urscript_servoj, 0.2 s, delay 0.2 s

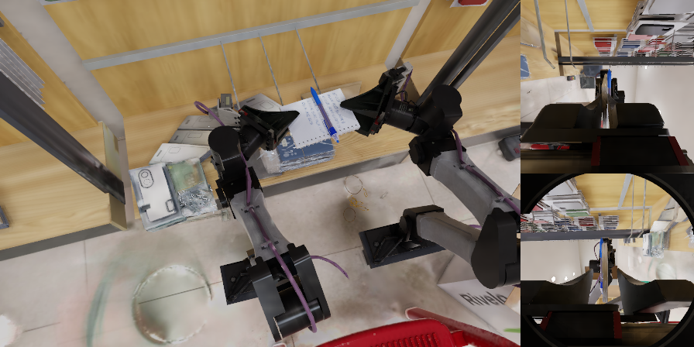R joints -4 60 27 33 -58 90, 273 -48 418, 59 80 -1, -2 1 -100, 50. L joints 9 64 29 34 61 -89, 287 69 417, 62 -79 -1, 1 0 100, 9. Camera -81 225 1076, 35 -8 -93, -23 -97 0
servoj([-0.0751, 1.0500, 0.4729, 0.5672, -1.0092, 1.5792]) # right
rq_move(107) # right
servoj([0.1610, 1.1224, 0.5052, 0.5957, 1.0661, -1.5619]) # left
rq_move(229) # left

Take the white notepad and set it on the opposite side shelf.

servoj([-0.0736, 1.0631, 0.4737, 0.5746, -1.0072, 1.5740]) # right
rq_move(109) # right
rq_move(255) # left
